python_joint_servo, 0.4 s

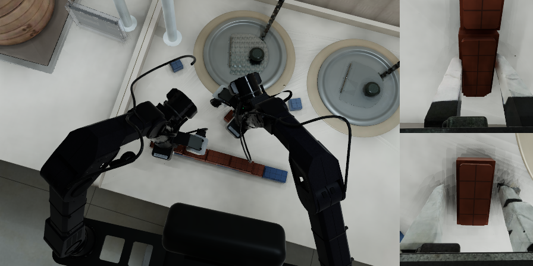R joints 38 139 -114 44 1 -24, 391 -21 17, 14 24 -96, 87 -49 0, 49. L joints -32 113 -73 38 -3 61, 282 136 42, 0 -14 -99, -100 6 -1, 31. Camera 121 28 967, 22 4 -97, 20 -98 0
right.servo_j([0.669, 2.421, -1.997, 0.773, 0.022, -0.421])
right.gripper.move(0.049)
left.servo_j([-0.562, 1.971, -1.266, 0.665, -0.053, 1.061])
left.gripper.move(0.031)

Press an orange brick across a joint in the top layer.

right.servo_j([0.669, 2.421, -1.996, 0.772, 0.022, -0.421])
right.gripper.move(0.048)
left.servo_j([-0.559, 1.975, -1.246, 0.641, -0.054, 1.065])
left.gripper.move(0.019)
